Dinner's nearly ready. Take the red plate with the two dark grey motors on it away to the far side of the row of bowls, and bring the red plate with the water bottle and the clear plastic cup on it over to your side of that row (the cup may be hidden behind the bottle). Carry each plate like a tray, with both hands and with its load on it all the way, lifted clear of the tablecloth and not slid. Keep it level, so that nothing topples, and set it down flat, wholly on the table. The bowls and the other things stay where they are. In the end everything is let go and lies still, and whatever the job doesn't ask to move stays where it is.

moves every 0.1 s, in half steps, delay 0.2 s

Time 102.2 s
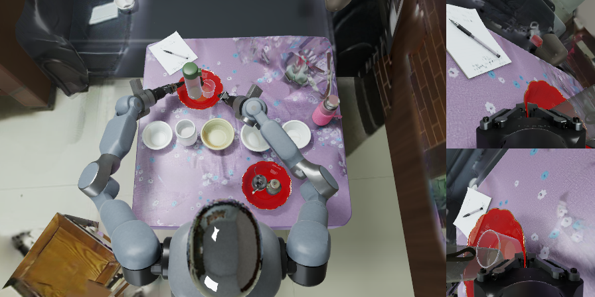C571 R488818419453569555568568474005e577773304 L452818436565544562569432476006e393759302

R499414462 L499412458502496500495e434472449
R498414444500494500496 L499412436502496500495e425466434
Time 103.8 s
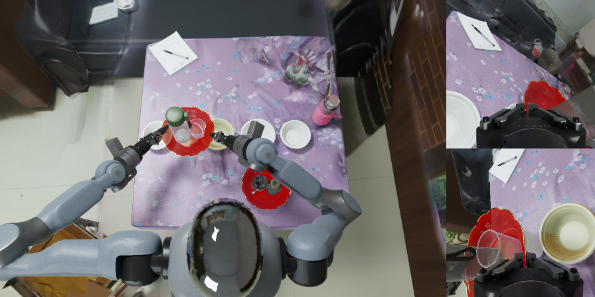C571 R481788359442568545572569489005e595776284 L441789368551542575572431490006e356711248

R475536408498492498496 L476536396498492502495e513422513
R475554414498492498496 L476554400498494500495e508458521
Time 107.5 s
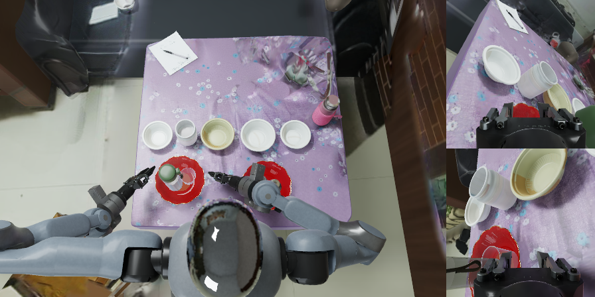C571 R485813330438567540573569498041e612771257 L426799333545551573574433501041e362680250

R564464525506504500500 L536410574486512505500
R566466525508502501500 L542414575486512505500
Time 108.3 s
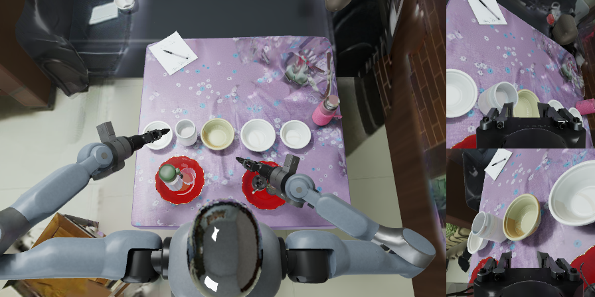C571 R513799341439561550572570501041e631740249 L445770358553567553577437503041e366673252

R577502486506504498500 L607520486490508499500e515502587
R581508484506506496500 L602536470490508499500e514512583
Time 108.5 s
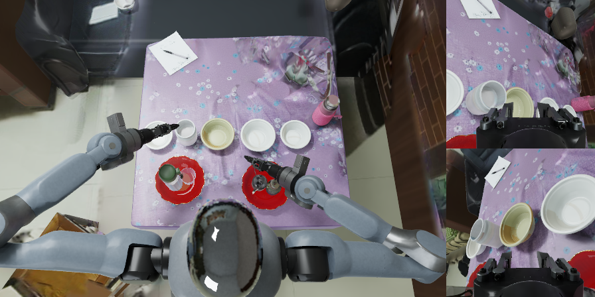C571 R521797341440559553571570502041e634725248 L455768361554569549577437503041e366674259

R580514474502504498500 L598550448490506497500
R580518468502504498500 L592552445494504498500
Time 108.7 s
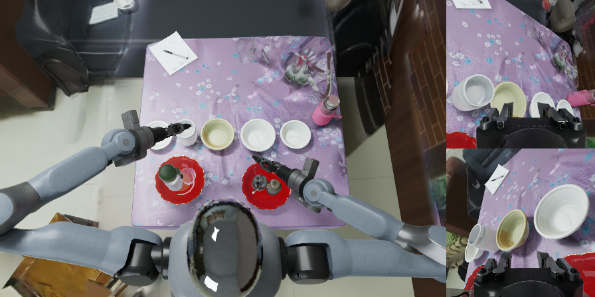C571 R528796341441557557571570504041e635708251 L465770360555570545577437503041e368673268

R579522464504506496500 L587560431492504497500e514534573
R575524460504506498500 L581562430494504496500e508556574
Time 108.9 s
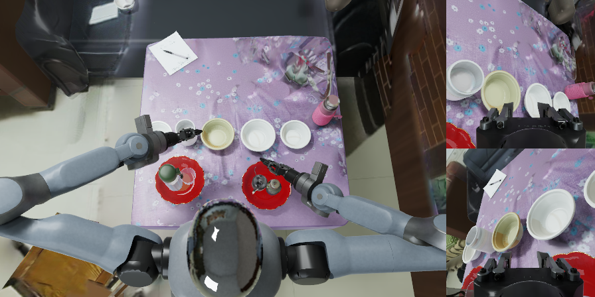C571 R538797338442556559571570504041e633690256 L477776354556571543577436504041e371674278

R571526458504504498500 L575566430496502494500
R571530458504504498500 L574568424496504494500
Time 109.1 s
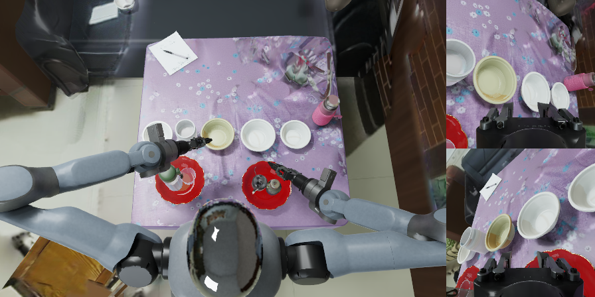C571 R543798335443555561572570504041e631684258 L483780350558571541576436504041e372676284

R565534453502504498500 L568568423496504496500e526572582
R564538449502506498500 L564568423496504496500e526592578
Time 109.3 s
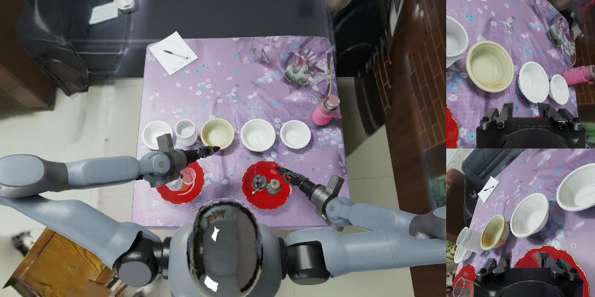C571 R550800331444554563572569505041e630681259 L490787343559570541575434504041e374682293

R554542450 L564570421494502496500
R547546452500504498500 L562572421494504498500
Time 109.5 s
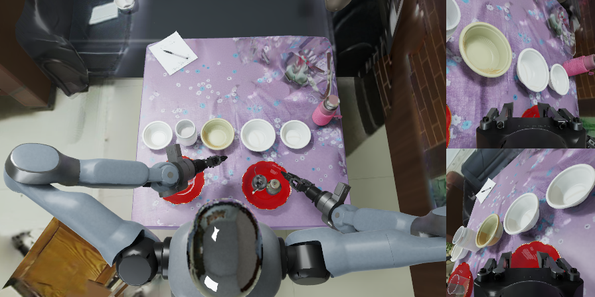C571 R556803326445553564572569505041e629681260 L497793336560569540574433503041e378688301

R530542468 L556568424494504498500e543608559
R516538479 L549566432494502498500e533620540
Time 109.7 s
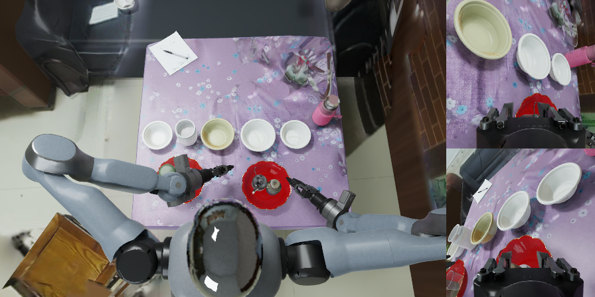C571 R562808321446553566573569504041e630683260 L505802327562569538574432504041e384699312

R506528496e512534479 L535552453
R500522502e510528479 L526536472
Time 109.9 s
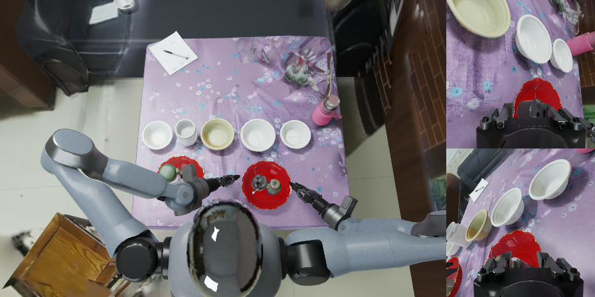C571 R563811319447553566573568504041e631685259 L509807322562569536573432504041e388707316

R499508508 L512518493e506534502
L502508498e491520493
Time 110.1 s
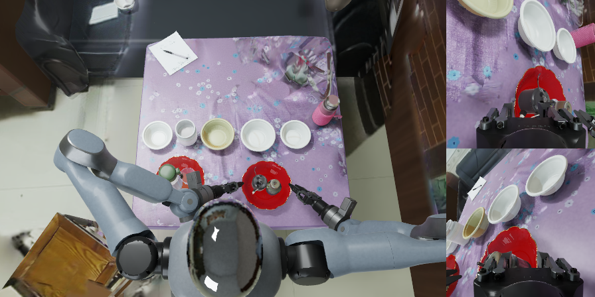C571 R563814319447553566573568504041e632689257 L513812317563570535573432505041e391716319

L496502502
hold
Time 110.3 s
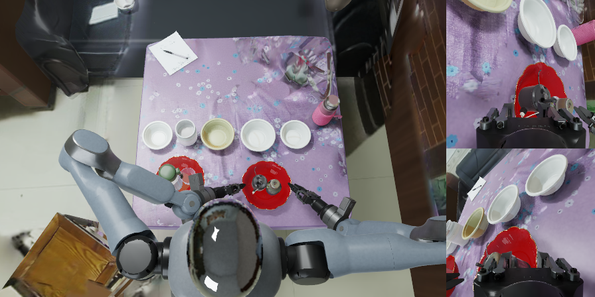C571 R563814319447553566573568504041e633689257 L514813316563570535573432504041e392718319

hold
R502516500 L500516500
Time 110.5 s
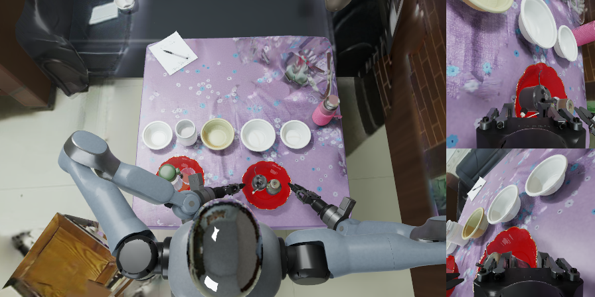C571 R563814319447553566573568504041e633690257 L514813316563570535573432505041e391719319

R500530498 L504528498
R493544509 L514550501
R483552519 L527564508e529558512
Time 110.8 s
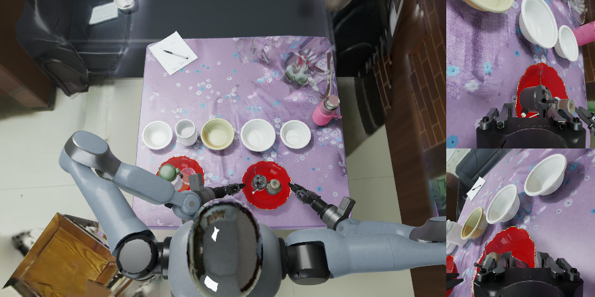C571 R563817319447553566573568504041e633693256 L514815316563570535573432505041e393721320

R482540525502500500489 L525554514500500500489e527548508
R484524523502500500489 L519536515500500500489
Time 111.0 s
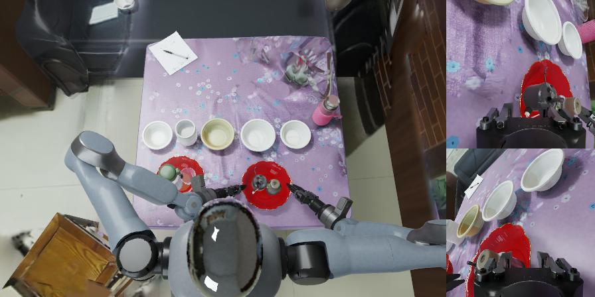C571 R562821320447554566573568503041e634697254 L516819316563569535573432505041e395724320

R493510515502500500475 L511514509500500500476
R498502506500500502481 L504506504500500502481
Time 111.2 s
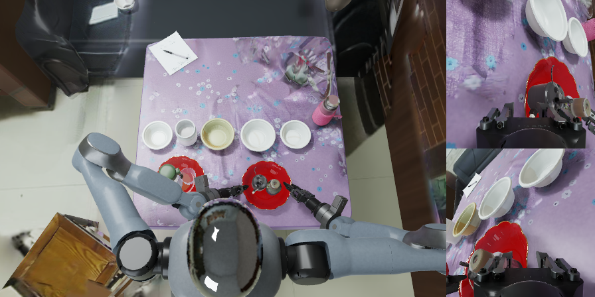C571 R560825322447553566573568504036e635703252 L518824317563569535573432504035e397728321

R502500502500500500479 L500500500500500500479
R500498502500500500488 L500500500500500500488
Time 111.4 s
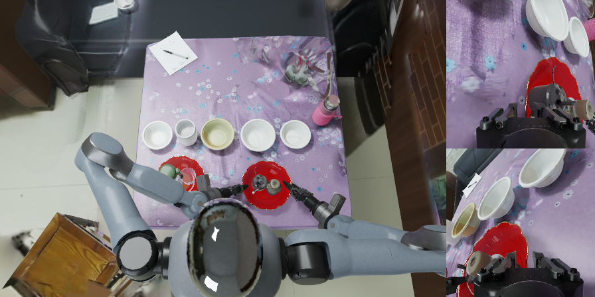C571 R559825324447553566573568504022e635705251 L519826318563570535573432504022e398729322

R498498500500500500489 L498500502500498500489
R498496500 L500500500500500500495
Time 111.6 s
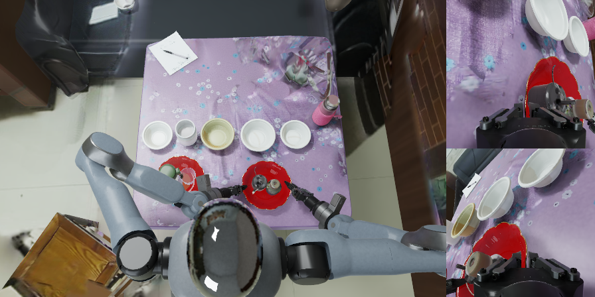C571 R559826324447553566573568504008e635705251 L520825318563569535573432504008e399729322

R498492500 L500498500
R498490500 L498494500
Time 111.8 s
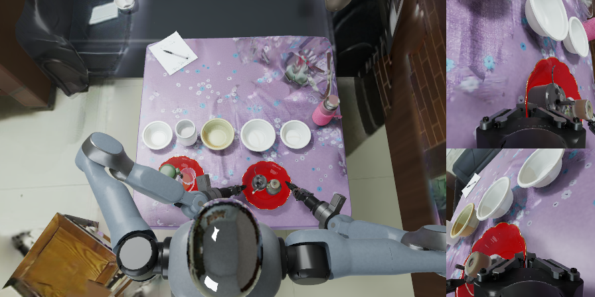C571 R560826324447553566573568504005e635705251 L520825318563569535573432504005e398729322

R496480502 L498482502
R496470502 L498474502
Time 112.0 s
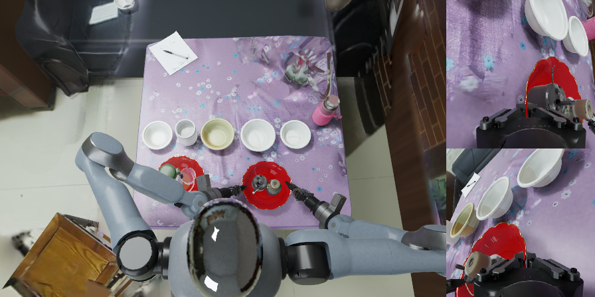C571 R560825323447554566573568503005e635705252 L520825318563569535573432504005e398729322

R498476502 L500480504
R496488502 L498492502
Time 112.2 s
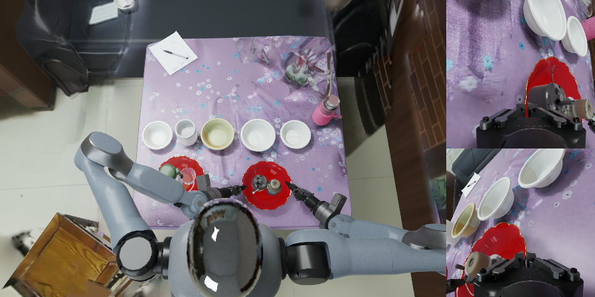C571 R560823323447554566573568503005e635702252 L520823318563569534573432504005e398728322

R496494502
R496494504 L498498504
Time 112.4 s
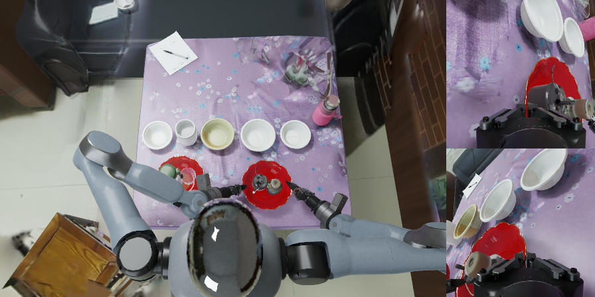C571 R560822323447554566573568503005e635701253 L520822318563569534573432504005e398727322

R498494504 L500498504
R498494504 L498498504
R498494502
R498496502
hold
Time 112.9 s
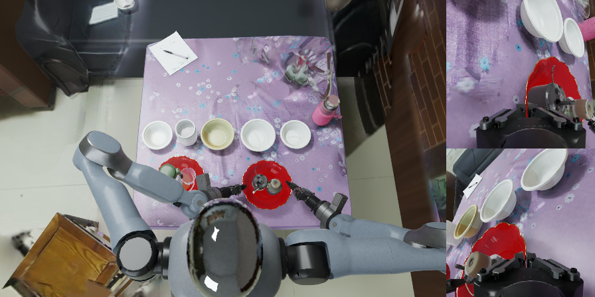C571 R560822323447554566573568503005e635701253 L520822318563569535573432504005e398727322

hold
R498486502 L500490502
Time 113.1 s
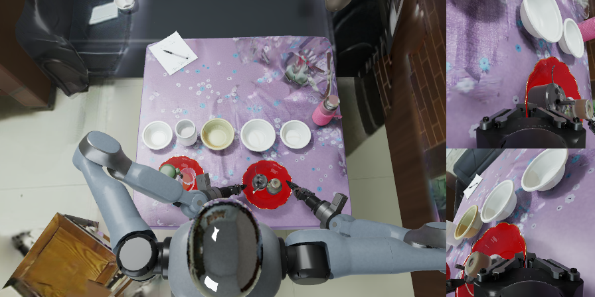C571 R560822323447553566573568504005e635701253 L520821318563569535573432504005e398727322

R496476504 L498478504
R491458515 L495458514
R488444525 L490446523
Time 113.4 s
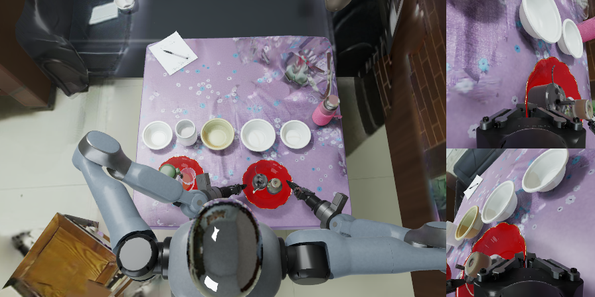C571 R560820324447553566573568504005e635699253 L520820318563569535573431504005e397726322

R480436554 L484438551500498500496
R473436572 L475438570e441462458
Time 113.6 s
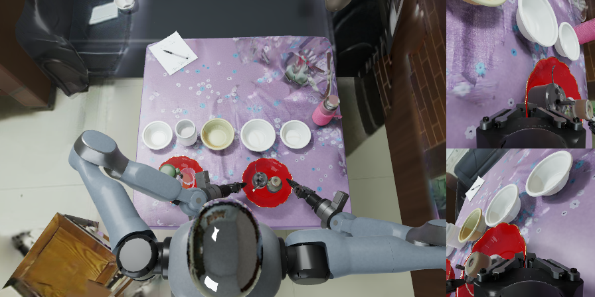C571 R559816325447553566573568503005e634695254 L519816320563569535573432504005e395722321

R467444595502496500496 L471448590502496500496e438474451
R464456603 L467460599
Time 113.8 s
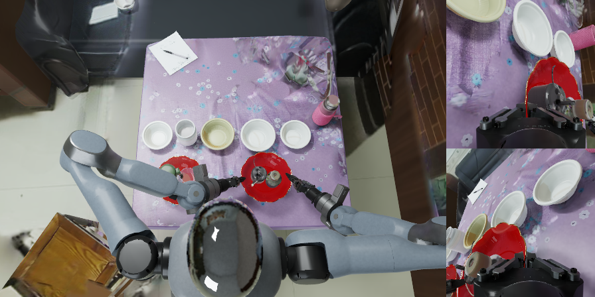C571 R557810331447554566573568503005e633691255 L517810325563570534573432505005e390717318

R464472609 L468476607
R464480613504498502496 L466484611502498500496
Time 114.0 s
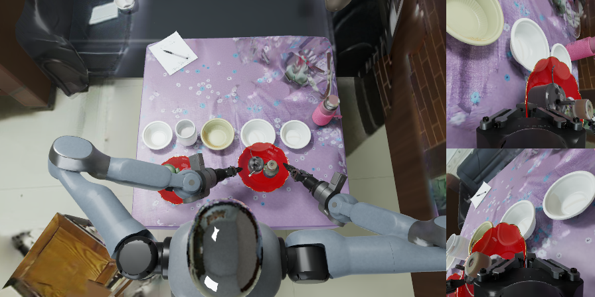C571 R554805340446554565573568504005e633693253 L514805334562570535573432506005e384714313

R465488615 L466492613e480512479
R465490617504498502496 L469492615504496500496e485520483
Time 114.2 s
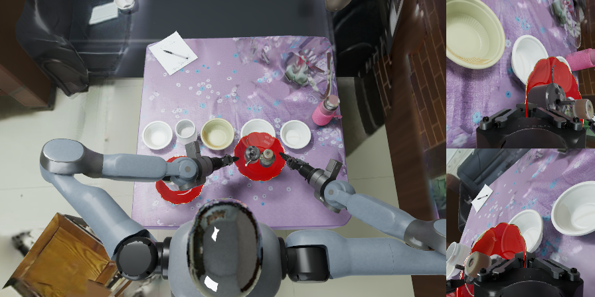C571 R550804351446554564573568504005e635703251 L510803344562570535573432507005e381712310

R467490617 L468494613
R467492615502498502496 L468494613
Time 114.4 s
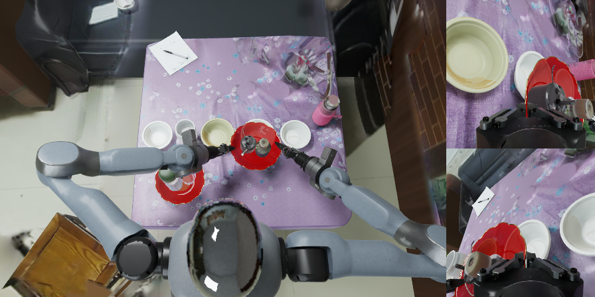C571 R546803362445554564573568505005e635720250 L506803355561570535573432507005e379713308

R467492617e442640561 L469494615502496498496
R467494615502498502496e439614575 L469496615e511516511
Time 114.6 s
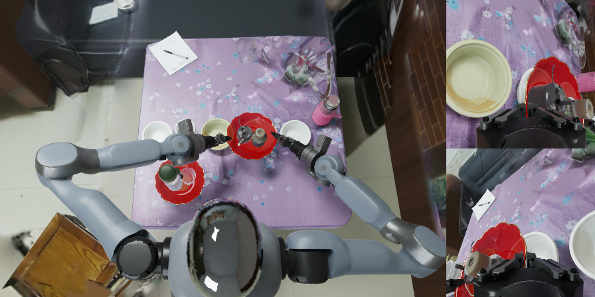C571 R542803376444554563573568507005e630740253 L502803368561570536573432508005e379713308

R466500613 L468502613e515522515
R466504613500498500496 L468506613502496500496
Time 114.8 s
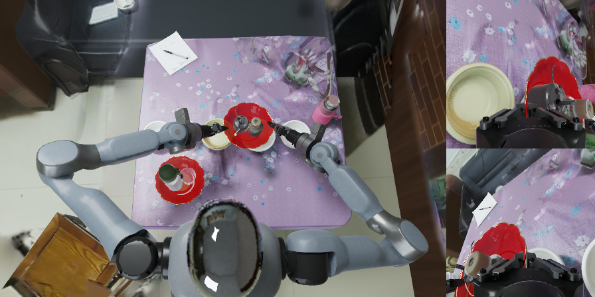C571 R539803384444553563573568507005e626750258 L499803376561570537573432508005e380714309

R466516611 L468518611
R468520611e446520602 L468522611
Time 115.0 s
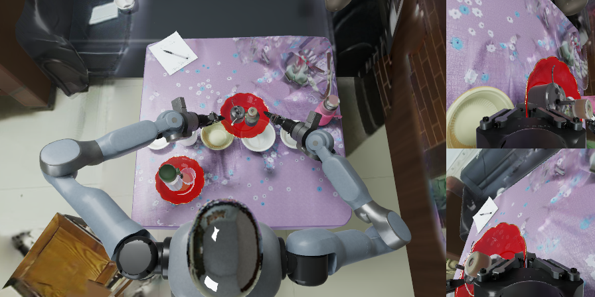C571 R535804398443553563573568508005e618759269 L495804390561570538573432509005e382716311

R468532607500498502496e445506598 L468532607502496500496
R470538605 L470538605e545536533
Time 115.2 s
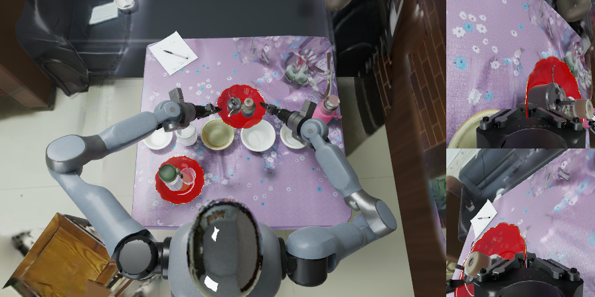C571 R532806406443553563573568509005e614762277 L493806398560570538573432510005e385717313

R475550588 L475548588e546540531
R477556572498498500496 L478554574
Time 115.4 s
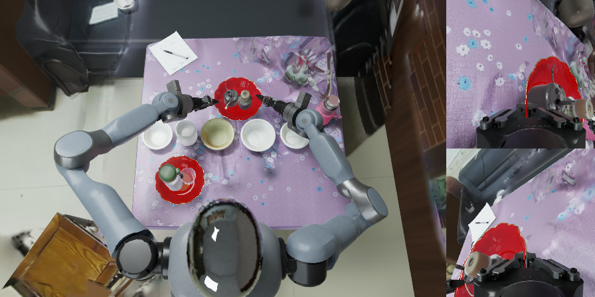C571 R529809417443553563573568510005e608763286 L490809408560570539573432510005e389719317

R485554545e466490553 L486552549
R492550527e479486538 L490548531
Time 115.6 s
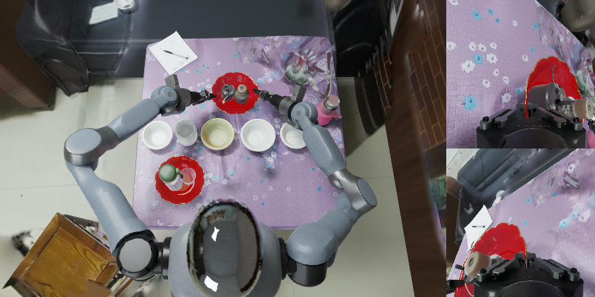C571 R527814425442553563573568510005e602764293 L487814416560570539573432510005e393723320

R497536510 L497536514
R496526504 L497526508
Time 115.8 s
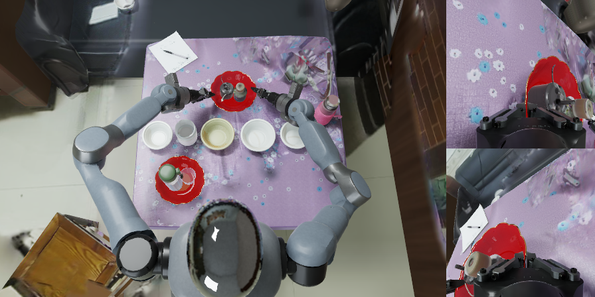C571 R526821430442553562573568510005e598764298 L486821420560570539572432510005e397727322

R498518500 L498518504
R498518500 L498516504
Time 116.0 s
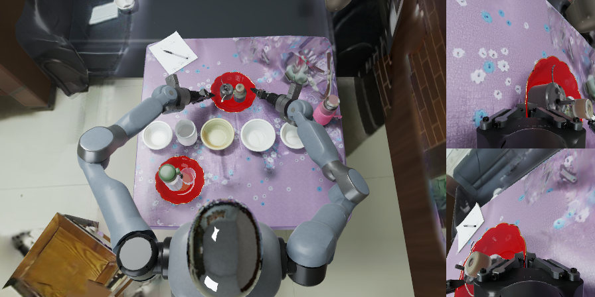C571 R525823430442553562573568510005e597763299 L486824421560570539572432510005e399728322

R498510500e503490508 L498510504e508494505
R498506498e505488508 L498504502e504490506
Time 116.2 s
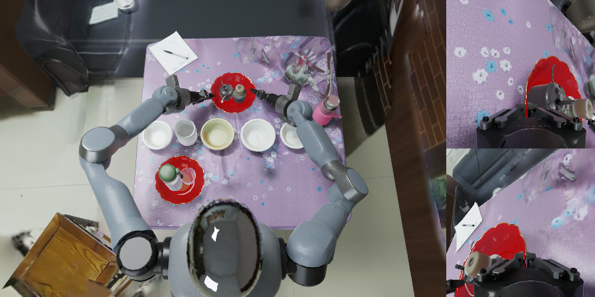C571 R525825430442553562573568510005e597764300 L486825421560570539572432510005e399729323

hold
hold
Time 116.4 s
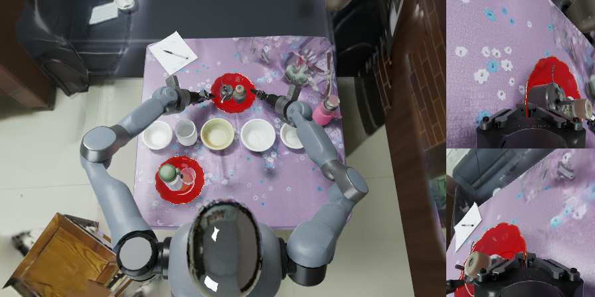C571 R525825430442553562573568510005e597763300 L486825421560569539572431510005e400729323

hold
hold
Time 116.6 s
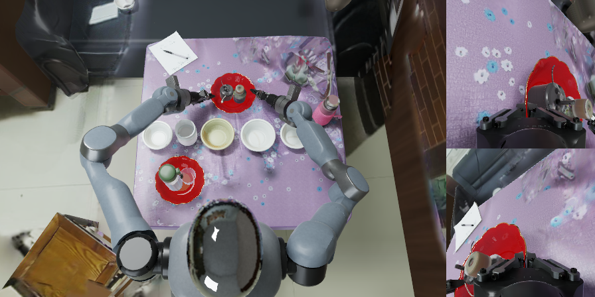C571 R525825430442553562573568510005e598762300 L486825421560569539572432510005e400728323

hold
R498500498498500502514 L500500502500498500514
R498500498498500500510 L500500502500498500510
R500502500500500500526 L502500498500500500525
R504508498500500498519 L504500496500502500519
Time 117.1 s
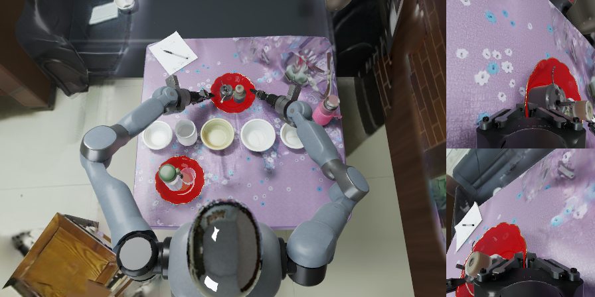C571 R525825430441553562572568510010e598762300 L485825422559570540572432511009e400728323

R513502489498500498523e520482498 L495490490500500500523
R521494482498500498514e531478492 L487480487498500500514
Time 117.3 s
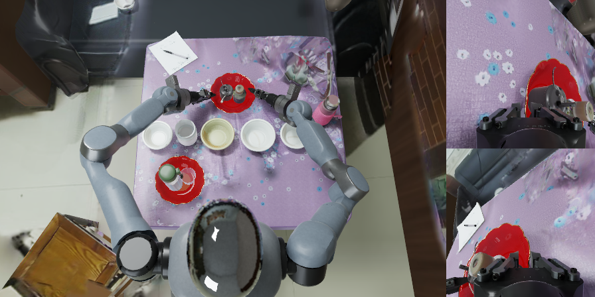C571 R524824431441552562572569511024e598762301 L485825422559570540573432511023e400728323

R536472469500500498508 L470460478498500500508
R539458457 L464446471
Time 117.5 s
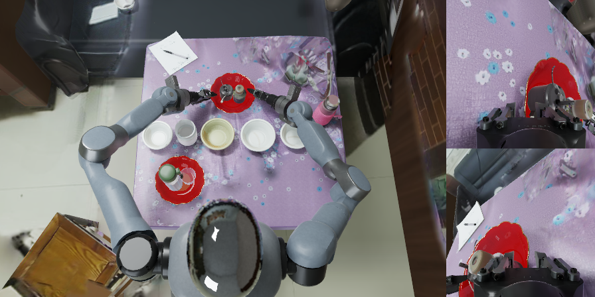C571 R526824429441553561572569510037e600761300 L484824421559570540573432511036e398727322

R542448451 L462432469
R535440453 L469424466
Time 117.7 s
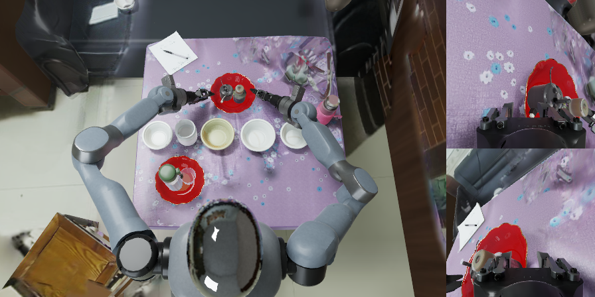C571 R531819425442553562572568510042e606757296 L479818419559570541573433511041e393723319

R520446466 L482436475
R510460477e531468484 L493452485
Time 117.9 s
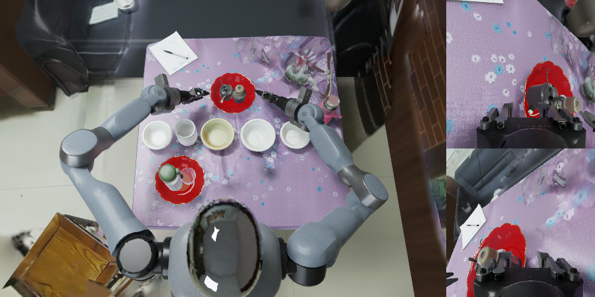C571 R534815422442553562572568510042e610755293 L476813416559570540573433511041e389720317

R501484486e518478495 L503478488
R504496498 L502490496
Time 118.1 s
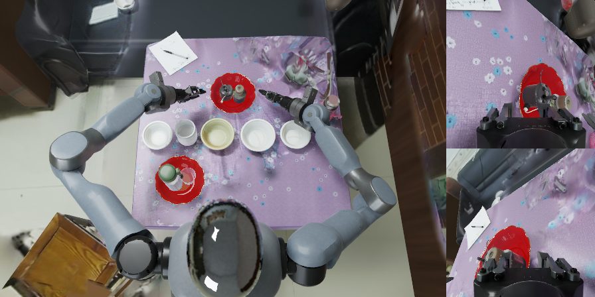C571 R536809419441553562572569510042e614752290 L473807415559570540573432511041e385716314

L504500498
hold
